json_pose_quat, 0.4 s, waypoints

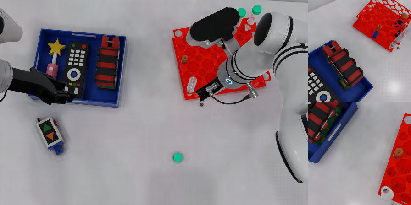R 421 -86 110, 4 19 -98, 50 -85 -14, 16. L 404 210 189, 8 -55 -83, -71 -62 34, 32. Camera 172 31 932, 27 0 -96, 0 -100 0
{"right": {"position": [0.421, -0.086, 0.110], "rotation": [0.085, -0.962, -0.257, -0.045], "gripper": 0.016}, "left": {"position": [0.404, 0.210, 0.189], "rotation": [0.250, 0.887, -0.359, 0.145], "gripper": 0.032}}

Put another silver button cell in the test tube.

{"right": {"position": [0.417, -0.085, 0.057], "rotation": [0.015, -0.986, -0.129, -0.105]}, "left": {"rotation": [0.250, 0.887, -0.360, 0.146]}}
